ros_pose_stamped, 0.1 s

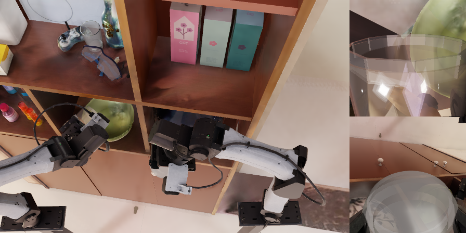R 87 -53 277, 7 39 -92, -4 92 38, 76. L 269 220 165, 83 14 -55, -34 -66 -67, 75. Camera -243 -73 1215, 45 -1 -89, -2 -100 0
right_pose: {position: {x: 0.0873, y: -0.0527, z: 0.2766}, orientation: {x: -0.011, y: 0.980, z: 0.197, w: 0.036}}
right_gripper: {position: 0.0759}
left_pose: {position: {x: 0.2692, y: 0.2199, z: 0.1650}, orientation: {x: -0.815, y: 0.330, z: -0.406, w: 0.248}}
left_gripper: {position: 0.0755}

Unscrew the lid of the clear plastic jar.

right_pose: {position: {x: 0.0872, y: -0.0528, z: 0.2766}, orientation: {x: -0.011, y: 0.980, z: 0.196, w: 0.036}}
right_gripper: {position: 0.0357}
left_pose: {position: {x: 0.2800, y: 0.2254, z: 0.1592}, orientation: {x: -0.825, y: 0.324, z: -0.381, w: 0.263}}
left_gripper: {position: 0.0349}
